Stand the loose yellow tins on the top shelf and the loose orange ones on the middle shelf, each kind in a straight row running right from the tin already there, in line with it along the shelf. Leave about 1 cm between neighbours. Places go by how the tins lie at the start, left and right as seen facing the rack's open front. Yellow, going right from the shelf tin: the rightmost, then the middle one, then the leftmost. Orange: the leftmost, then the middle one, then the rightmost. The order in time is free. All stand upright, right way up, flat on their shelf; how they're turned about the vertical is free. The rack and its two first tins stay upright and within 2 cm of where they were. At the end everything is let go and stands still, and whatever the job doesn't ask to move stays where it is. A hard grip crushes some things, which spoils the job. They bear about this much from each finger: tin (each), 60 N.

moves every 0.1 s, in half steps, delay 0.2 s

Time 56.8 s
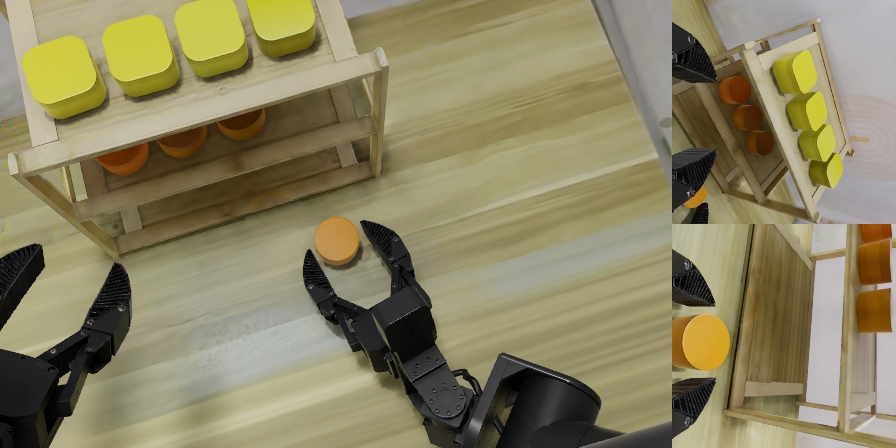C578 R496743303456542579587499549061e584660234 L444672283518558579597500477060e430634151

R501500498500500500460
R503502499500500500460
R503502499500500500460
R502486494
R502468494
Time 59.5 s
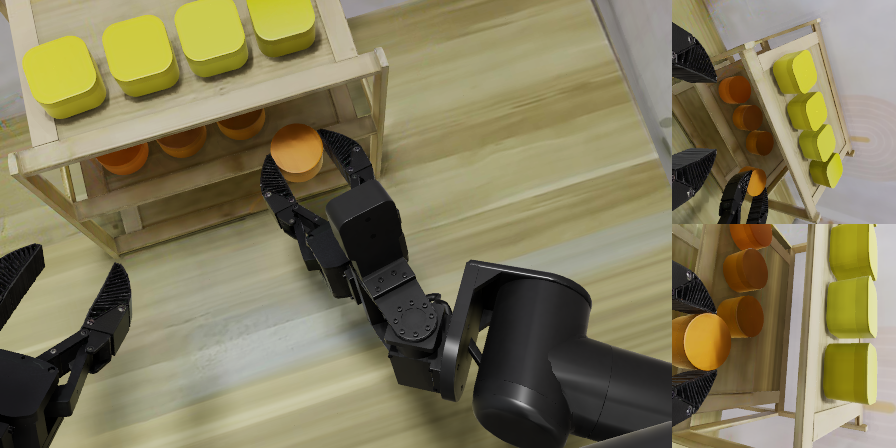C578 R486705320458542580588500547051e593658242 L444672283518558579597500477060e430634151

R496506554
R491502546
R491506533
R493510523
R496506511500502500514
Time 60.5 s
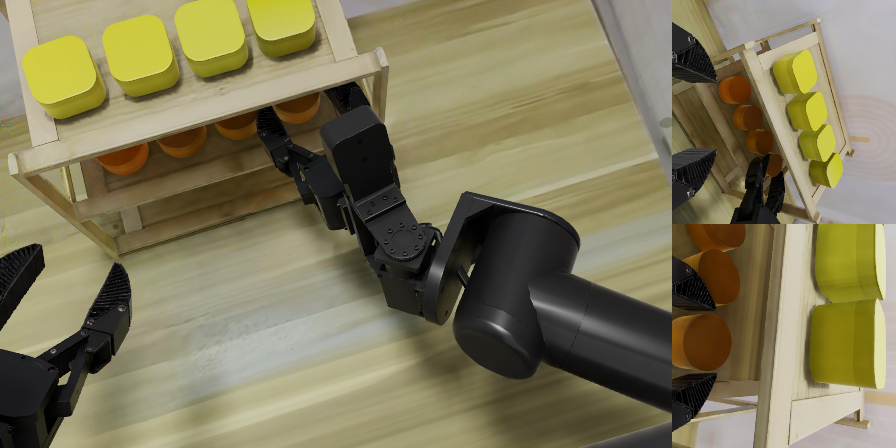C578 R485708335458542581589500546057e588658249 L444672283518558579597500477060e430634151

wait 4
R502496488
R505492476
R508492458498500499500
R508496445497500497500
R510496420493502495500
R511494401491504496500
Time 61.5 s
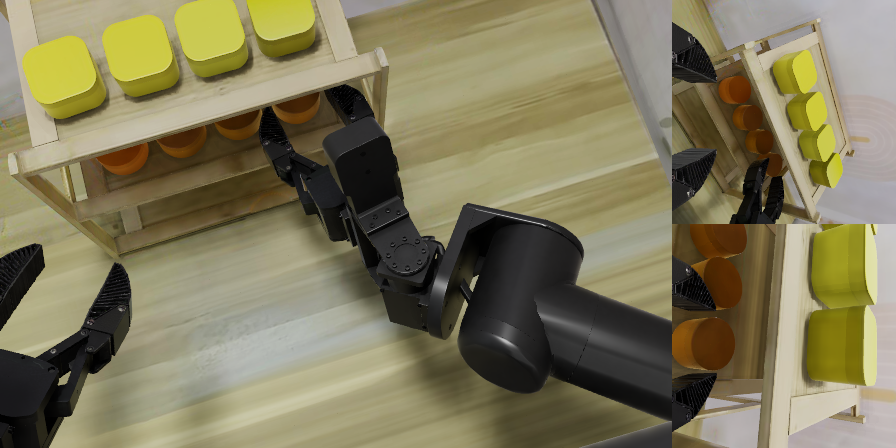C578 R487706330460542581590500545057e590658247 L444672283518558579597500477060e430634151

R520502405489504496509
R532512422489504496509
R556528455489506496517
R573542473487506495513
R588550500488508493519
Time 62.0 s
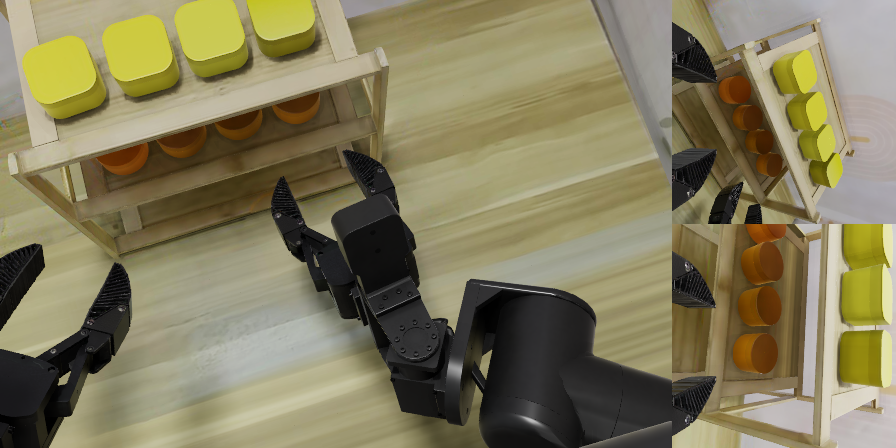C578 R492707312465550579591500540064e596657238 L444672283518558579597500477060e430634151

R592552512488510493513e540480481
R568542513490508494509e524488483
R545534507491506496500
R521518502
R511508500
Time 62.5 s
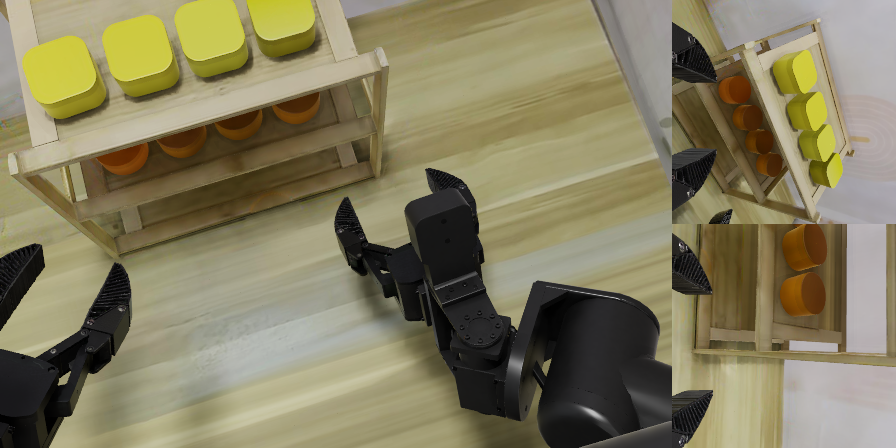C578 R510718312473560575594500534085e604653234 L444672283518558579597500477060e430634151

R501502496
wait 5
R481502495504506501500
R461506489507514503500
R452508481506514502500
R458506486504512501500
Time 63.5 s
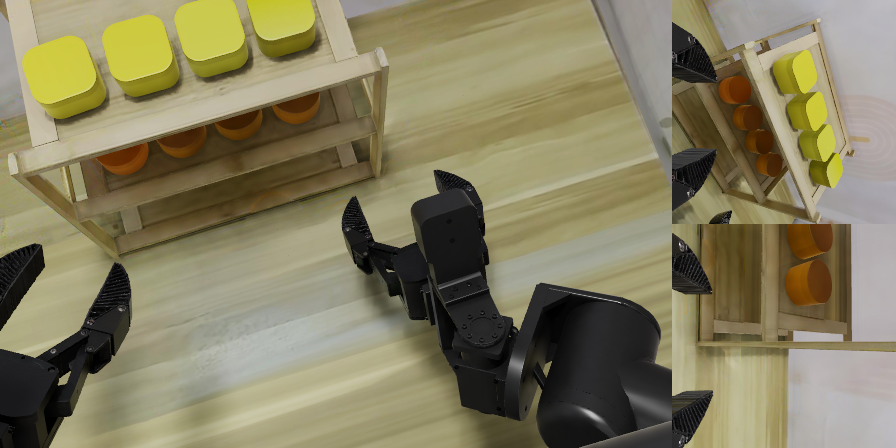C578 R510720312476559577595499530085e602654232 L444672283518558579597500477060e430634151

R476502495504506501500
R488500498
hold
R497498503
R497498503
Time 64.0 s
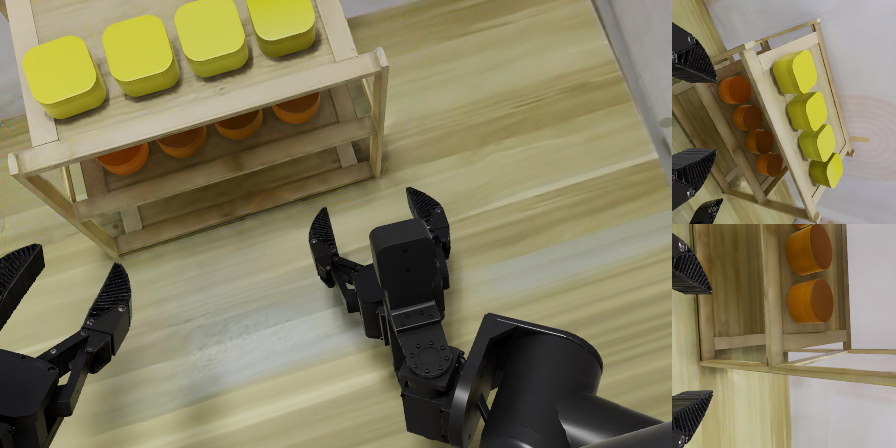C578 R504721309481557580597499524085e593657229 L444672283518558579597500477060e430634151

hold
hold
hold
hold
hold
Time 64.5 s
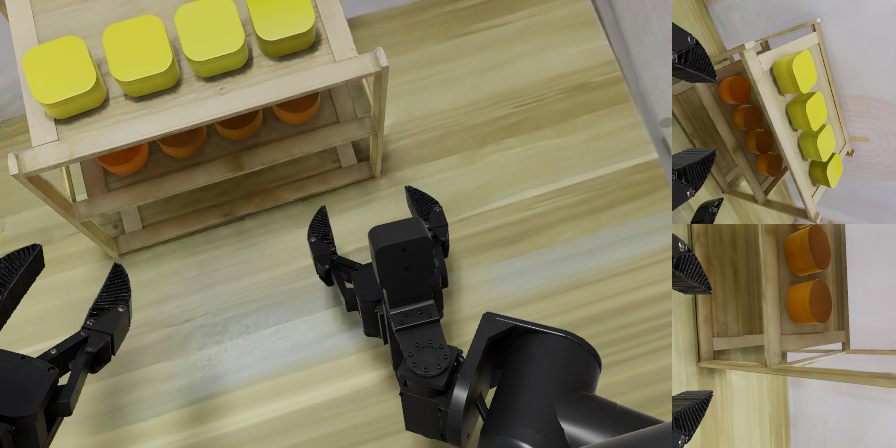C578 R504721309481556580597499524085e593657229 L444672283518558579597500477060e430634151

hold
hold
hold
hold
hold
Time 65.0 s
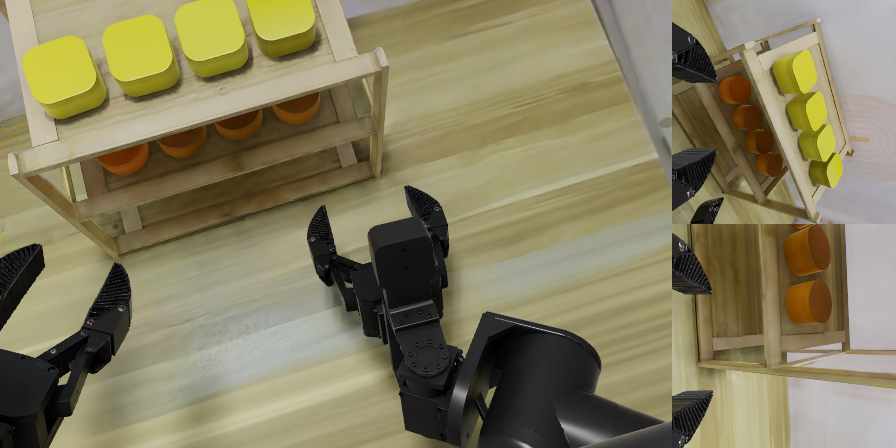C578 R504721309481556580597499524085e593657229 L444672283518558579597500477060e430634151

hold
hold
hold
hold
hold
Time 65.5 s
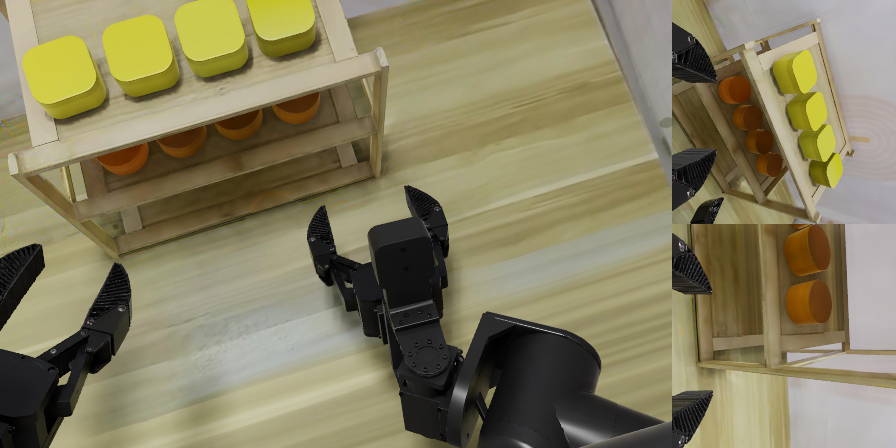C578 R504721309481556580597499524085e593657229 L444672283518558579597500477060e430634151

done
